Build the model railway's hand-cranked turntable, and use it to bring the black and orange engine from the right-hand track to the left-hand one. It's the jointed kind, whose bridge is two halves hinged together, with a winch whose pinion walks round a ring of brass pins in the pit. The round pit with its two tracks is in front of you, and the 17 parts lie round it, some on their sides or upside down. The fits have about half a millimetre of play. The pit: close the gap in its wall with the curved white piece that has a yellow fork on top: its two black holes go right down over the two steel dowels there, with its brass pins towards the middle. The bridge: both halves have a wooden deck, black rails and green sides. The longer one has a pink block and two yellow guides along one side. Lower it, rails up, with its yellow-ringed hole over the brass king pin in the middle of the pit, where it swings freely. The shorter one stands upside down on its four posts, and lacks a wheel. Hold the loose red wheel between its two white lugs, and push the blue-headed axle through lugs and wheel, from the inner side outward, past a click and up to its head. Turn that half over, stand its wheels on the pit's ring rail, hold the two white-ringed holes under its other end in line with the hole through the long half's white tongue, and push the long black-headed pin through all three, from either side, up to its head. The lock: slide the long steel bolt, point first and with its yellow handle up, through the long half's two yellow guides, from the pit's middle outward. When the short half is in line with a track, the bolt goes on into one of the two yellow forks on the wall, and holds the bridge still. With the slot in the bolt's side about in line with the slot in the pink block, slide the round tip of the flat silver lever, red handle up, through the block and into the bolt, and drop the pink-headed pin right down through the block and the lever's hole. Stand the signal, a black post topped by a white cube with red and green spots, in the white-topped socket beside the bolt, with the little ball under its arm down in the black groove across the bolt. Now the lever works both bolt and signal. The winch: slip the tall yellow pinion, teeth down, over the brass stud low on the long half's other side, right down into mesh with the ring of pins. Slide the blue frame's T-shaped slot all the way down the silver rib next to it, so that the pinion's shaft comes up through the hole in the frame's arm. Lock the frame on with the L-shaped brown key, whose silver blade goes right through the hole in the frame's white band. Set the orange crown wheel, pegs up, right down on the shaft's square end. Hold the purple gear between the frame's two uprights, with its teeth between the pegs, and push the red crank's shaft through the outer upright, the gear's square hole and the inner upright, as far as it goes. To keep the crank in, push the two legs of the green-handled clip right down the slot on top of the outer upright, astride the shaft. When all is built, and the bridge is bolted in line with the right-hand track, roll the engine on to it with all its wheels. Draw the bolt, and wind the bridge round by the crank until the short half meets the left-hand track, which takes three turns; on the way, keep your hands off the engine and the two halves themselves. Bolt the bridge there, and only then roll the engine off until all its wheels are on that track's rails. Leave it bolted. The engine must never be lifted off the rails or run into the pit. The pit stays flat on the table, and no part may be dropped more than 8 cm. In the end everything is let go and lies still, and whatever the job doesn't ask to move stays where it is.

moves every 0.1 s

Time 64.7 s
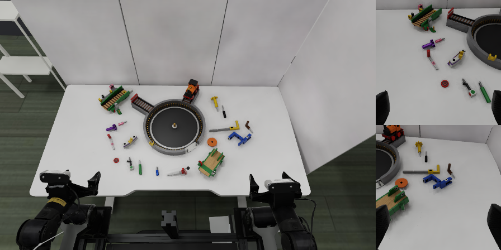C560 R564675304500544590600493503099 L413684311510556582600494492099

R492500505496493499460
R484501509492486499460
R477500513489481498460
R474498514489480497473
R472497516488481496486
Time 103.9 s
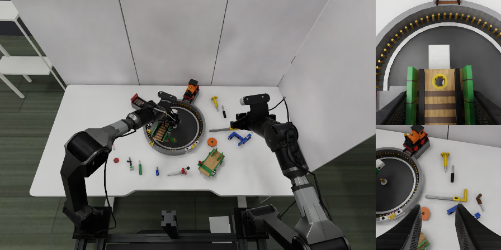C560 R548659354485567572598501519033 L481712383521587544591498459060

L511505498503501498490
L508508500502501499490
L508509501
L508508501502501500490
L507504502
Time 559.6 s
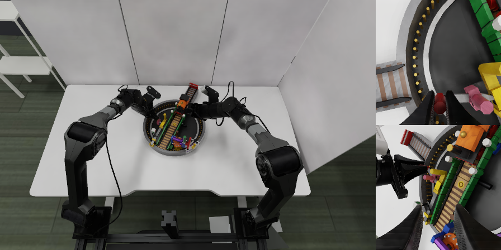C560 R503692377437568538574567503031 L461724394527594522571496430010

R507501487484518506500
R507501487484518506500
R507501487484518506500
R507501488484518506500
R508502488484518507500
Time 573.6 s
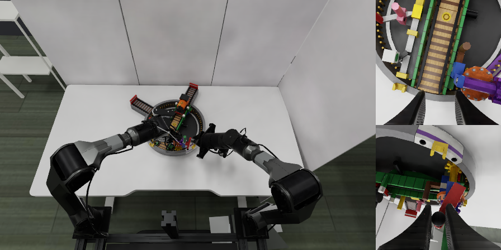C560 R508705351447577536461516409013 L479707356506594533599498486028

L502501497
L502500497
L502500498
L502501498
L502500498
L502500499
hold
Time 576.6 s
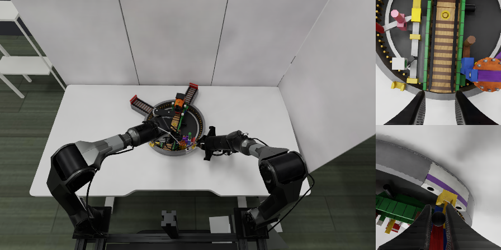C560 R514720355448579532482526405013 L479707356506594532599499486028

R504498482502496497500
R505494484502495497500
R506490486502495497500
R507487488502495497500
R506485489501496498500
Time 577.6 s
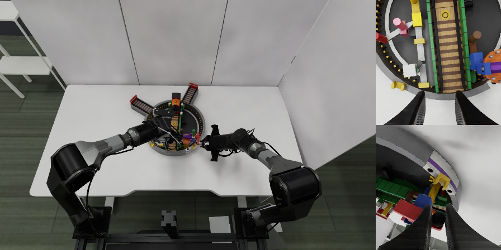C560 R517710351449581530496533406013 L479707356506594532599499486028

R508481515503496498500
R508483519503497498500
R507486521503496498500
R507492523502496498500
R506498522500496498500
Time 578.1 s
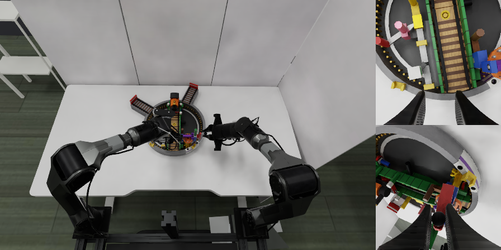C560 R520704360449580532500538407013 L479707356506594532599499486028

R505503521500495498500
R504505521501494498500
R504508521502494498500
R503510520502494497500
R503513518502495498500
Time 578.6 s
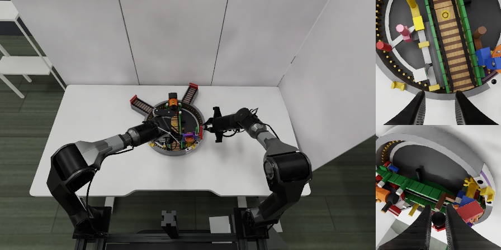C560 R521706369449580531507540409013 L479707356506594532599499486028

R502515517502495498500
R503518514502495498500
R502519512502495498500
R502520508502495499500
R503520506503495499500
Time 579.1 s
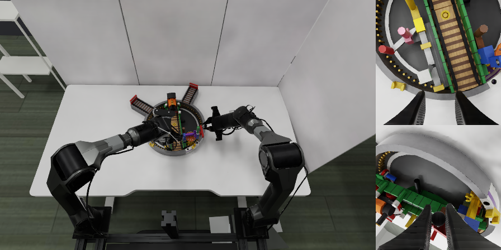C560 R521713374448580529515542410013 L479707356506594532599499486028

R503519502503496499500
R504519499503496499500
R506519494502496498500
R507519491502496498500
R508516488502496498500
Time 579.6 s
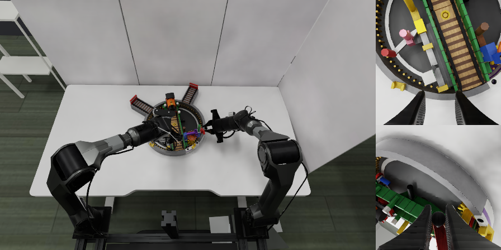C560 R522718374447580530520546413013 L479707356506594532599499486028

R508513487502496499500
R509509486502496499500
R510505486502496499500
R510499486502496498500
R511495487503496498500
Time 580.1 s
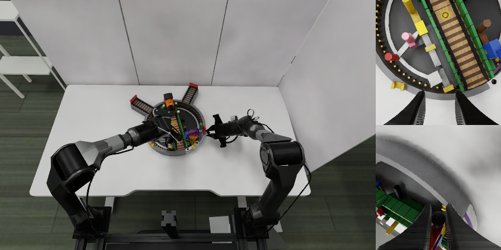C560 R526721370447579530525548416013 L479707356506594532599499486028

R511491489503496498500
R511487490503495499500
R509484492502495499500
R508482494502495499500
R507482498502496500500
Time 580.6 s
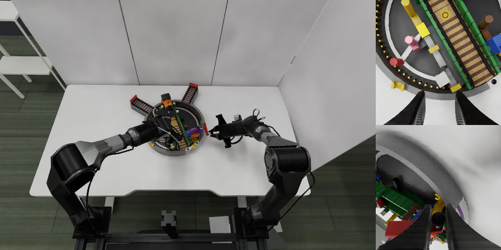C560 R529716367446579529531550419013 L479707356506594532599499486028

R506482502503497500500
R504485503502498500500
R503487503502498500500
R502490502
R502493501
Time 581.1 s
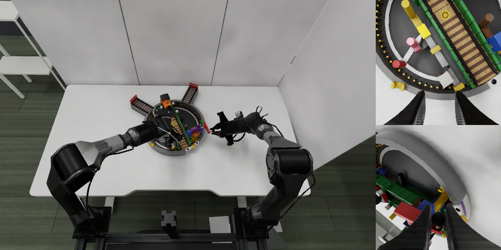C560 R530713368446579529533552421013 L479707356506594532599499486028

R502494501
R502495500
R501495500
R501495500
R501496500
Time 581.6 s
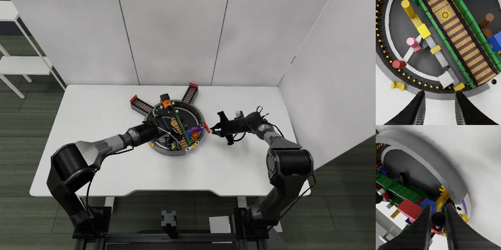C560 R530712368445578529533552422013 L479707356506594532599499486028

R501498500
hold
hold
hold
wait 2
R500498501
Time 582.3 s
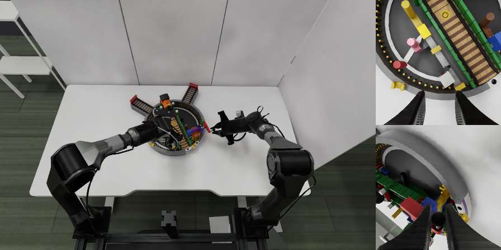C560 R530711368445578530533553422013 L479707356506594532599499486028

R500497502501499499500
R500493505502498499500
R500490507502497499500
R498487511502497500500
R498486514502496500500
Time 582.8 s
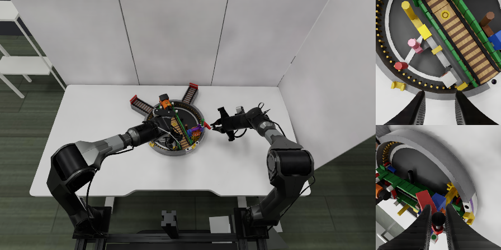C560 R530707371445578531536555425013 L479707356506594532599499486028

R497488517502496500500
R496493519502496499500
R494495521502496499500
R493497523502496500500
R492500524502496500500
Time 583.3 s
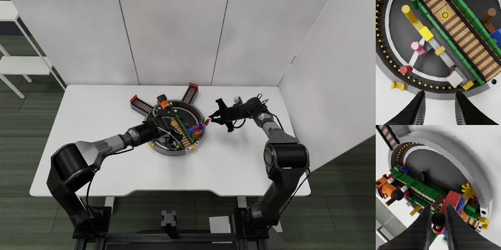C560 R528703380443577530540557429013 L479707356506594532599499486028

R491503524502496500500
R490507523503497500500
R489510522503497500500
R490513521503496500500
R490516521503496500500
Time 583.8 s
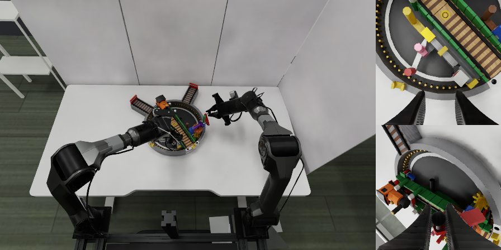C560 R525705388442576529544559433013 L479707356506594532599499486028

R492519517503496500500
R493521514503496501500
R495523511503496500500
R496524509504496500500
R499524506504496500500
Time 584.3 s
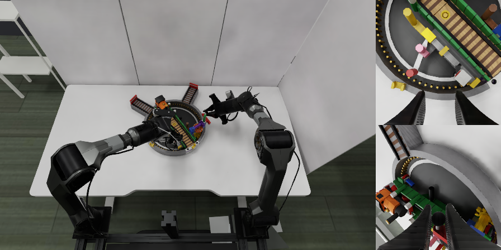C560 R523712392439574528547562437013 L479707356506594532599499486028

R501524504504496500500
R504523500503496500500
R507523497502496500500
R510521494502496500500
R512519493502496500500
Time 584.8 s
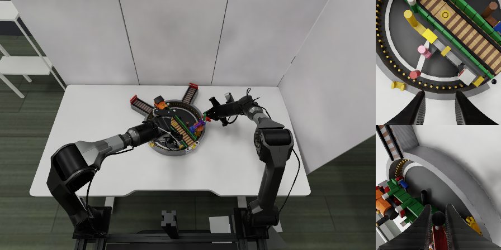C560 R524717392437572528550566443013 L479707356506594532599499486028

R514515492502497500500
R515511492502497500500
R517505494503497500500
R517499495503497500500
R516493497503498500500
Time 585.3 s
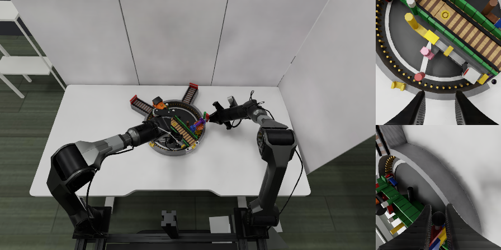C560 R529720389435572526553567448013 L479707356506594532599499486028

R515488498503498501500
R512484500503498501500
R508482501503497502500
R503480504503497501500
R501479506503497501500
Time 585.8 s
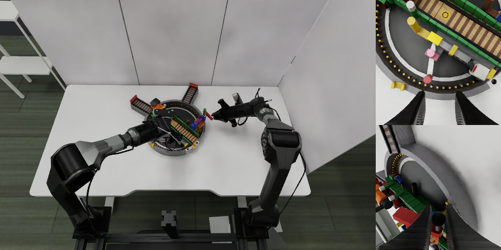C560 R533714390434570526554569453013 L479707356506594532599499486028

R498478508503497502500
R495479509503496502500
R491481511502496502500
R489484513502496502500
R488490514501497501500
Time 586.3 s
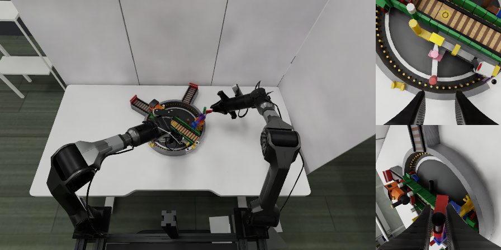C560 R531705395431567526555573459013 L479707356506594532599499486028

R489494512501497501500
R490496511
R493498507
R493499507501499501500
R493499507
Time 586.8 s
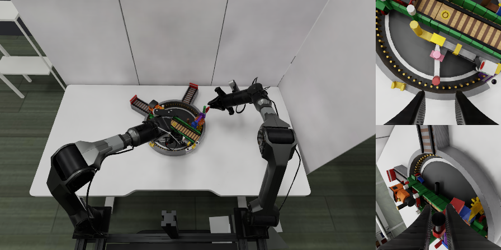C560 R528704398430567525556573461013 L479707356506594532599499486028

R492499508501498501500
R492499507
R492500507
R492500507501499501500
R493500505
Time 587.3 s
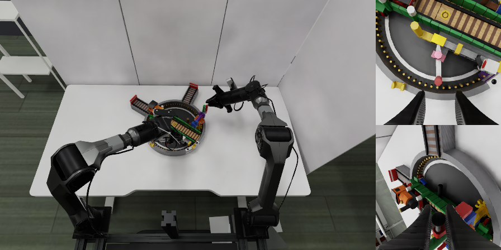C560 R526703400429566524557574463013 L479707356506594532599499486028

R495500503
R496500502
R497501502
R496500502
R497500502
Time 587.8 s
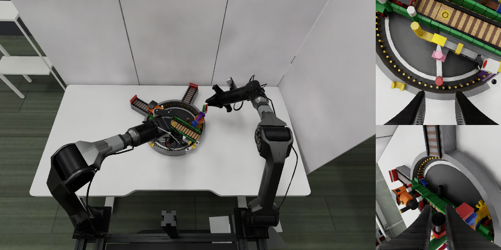C560 R526704401429566525557574464013 L479707356506594532599499486028

R498500501
hold
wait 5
L500507501
L500514503501500499500
L500520504
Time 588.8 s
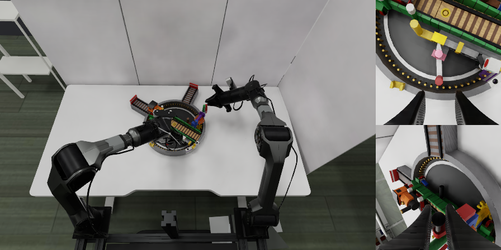C560 R525704401429566525556574464013 L479709355506595532599498486028

L500523506
L499522508
L499522508503500499500
L499520508
L499518507
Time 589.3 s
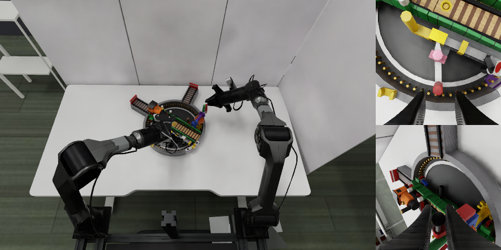C560 R525704401429566525556574464013 L479718357507594533599498486028

L499515507
L498510505
L498508505
L498508504
L498510505
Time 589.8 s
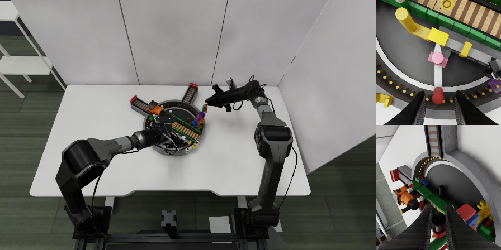C560 R525704401429566525556574464013 L479721357507594533599497486028

L498510504
L498509504
L498507504
L498505504
L498503503
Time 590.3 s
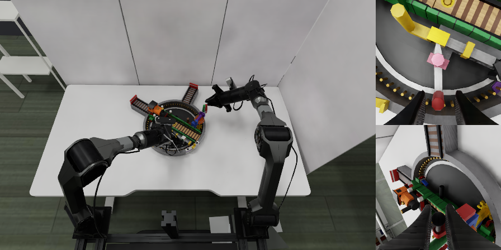C560 R525704401429566525556574464013 L479724358507594533599497486028

L498502503
L498502502
L498502502
hold
hold
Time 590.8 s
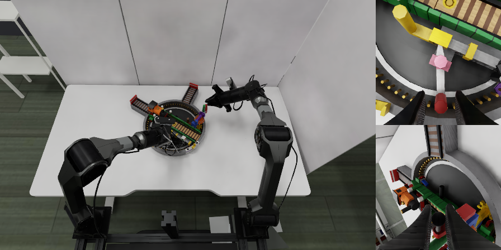C560 R525704401429566525556574464013 L479724359507594534599498486028

hold
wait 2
L500500500501500499495
L500500500501500499495
L500499500500500499492
L501498500500500500492
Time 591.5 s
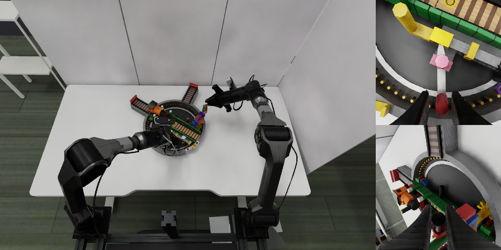C560 R525704401429566525556574464013 L479725359507594534599497486020

L501498500500500500492
L501498500500500500492
L501498500500500500494
L501498500500500500495
L501498500500500500495
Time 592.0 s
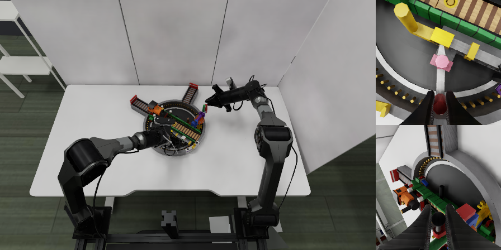C560 R525704401429566525556574464013 L479725359507594534599497486010

L501498500500500500495
L501499500500500500495
L501499500500500500506
hold
hold
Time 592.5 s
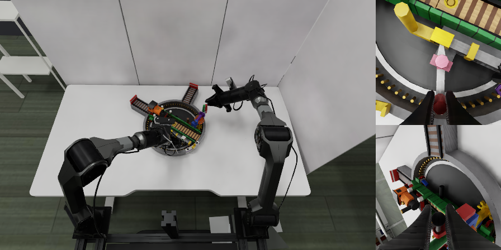C560 R525704401429566525556574463013 L479725359507594534599497487010

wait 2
L498499500500508499500
L496499501500515499500
L494499502501520499500
L494499503501521499500
L494499504501522499500
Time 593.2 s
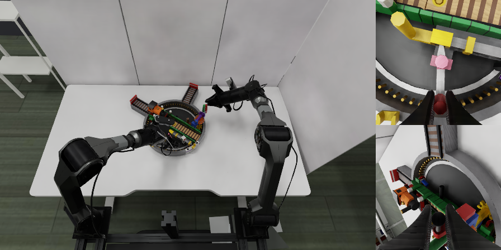C560 R525704401429566525556574463013 L477725359513594531594498465010

L494499504501522498500
L495499504501522498500
L495499504501522498500
L495500505501522498500
L495500505501522498500
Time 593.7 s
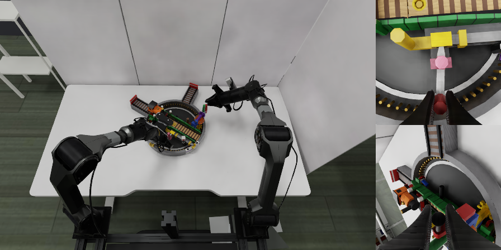C560 R525704401429566525556574463013 L474725360523594524578496438010

L495500505501522498500
L495500505501522499500
L496500505501520499500
L496500504500519499500
L498500503500514499500
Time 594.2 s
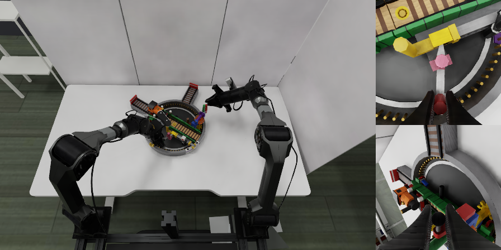C560 R525704401429566525556574463013 L472725362531594516557496418010

L498500502499509499500
L500500501499504499500
hold
hold
hold
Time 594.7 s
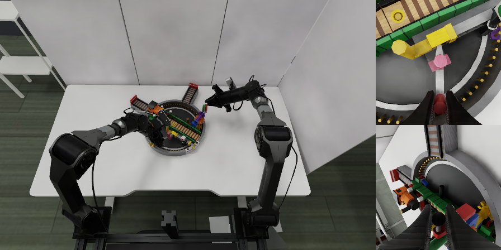C560 R525704401429566524556574463013 L472724362532594514553494415010

hold
R500500500500500500514 L500501500500500500514
R500500500500500500514 L500501500500500500514
R500500500500500500508 L499501500500500500509
hold
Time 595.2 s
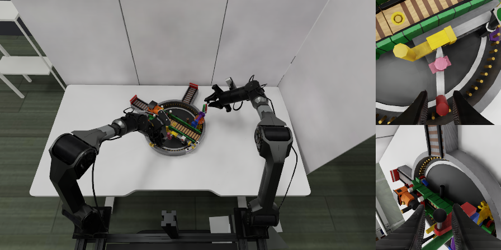C560 R525703401429566525556574463026 L472724362533593514552494415024

L499502499
L499502499
L498501500
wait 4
R508494498 L497491498
R516487495 L495481497
R525475487502499496500 L493467503502497499500
R530467478504498492500 L492456511505493498500
R525467470507496486500 L495459525508488496506
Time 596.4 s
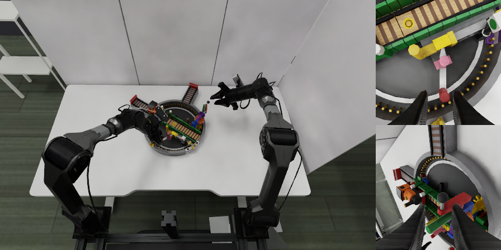C560 R532695398432568528560573467026 L471716364534592517556495417025

R517472466509495482500 L497466535511484494506
R513477465510495480500 L498474540511482493500
R511479466511495479500 L500475544513482492500
R511479468513494479500 L501474547513482490500
R512479470514494480500 L501476547513482489500
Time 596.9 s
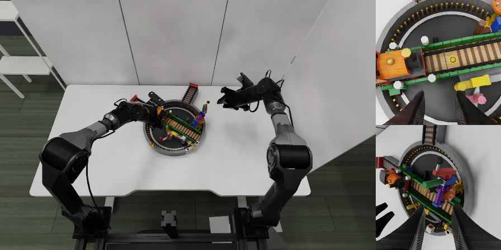C560 R537683384449579534579559482026 L471706379536585539574499433029

R513479470515494480500 L501482543511484490500
R513479471516495480500 L501487539510486491500
R514479471516495480500 L502497528507492494500
R514479472516495481500 L504505519504496497500
R514479473517494481500 L504504511502498499500
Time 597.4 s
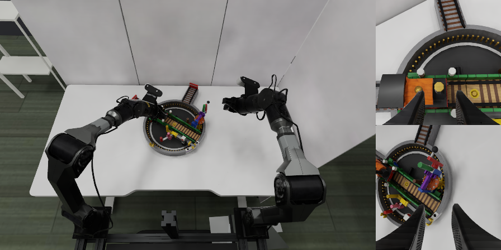C560 R541673371466581548592539499026 L471706391536578551583497444029

R514479473517494481500 L503500507
R514479474518494482500 L502495505
R514481476517495484500 L503494505
R511486483513496488500 L503494505
R509488487511497489500 L503495504
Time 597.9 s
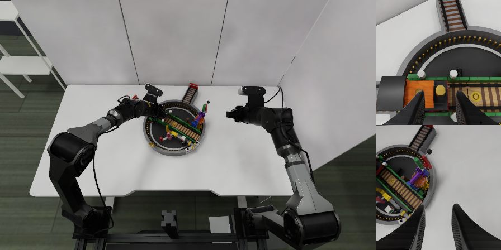C560 R545665360478575562598518512026 L471706392536578551584497445029

R508490489509497491500 L502496503
R507491489509497492500 L502498501
R507492491508498493500 L502499500
R505495495506498494500
R504496496505499495500
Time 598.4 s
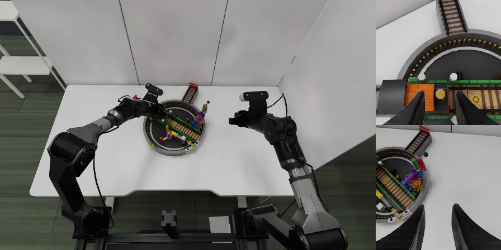C560 R547661356482571568598508517026 L472705392536577552583498445029

R504496496505499495500
R504495495505499495500
R504494495506499495500
R504495496505499496500
R503497498503499498500
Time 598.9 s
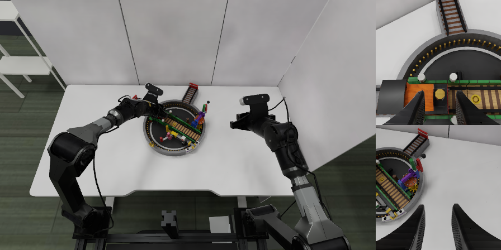C560 R548659353485568572598502519026 L472705392537577552583498445029

R502499500
hold
hold
hold
L501506502
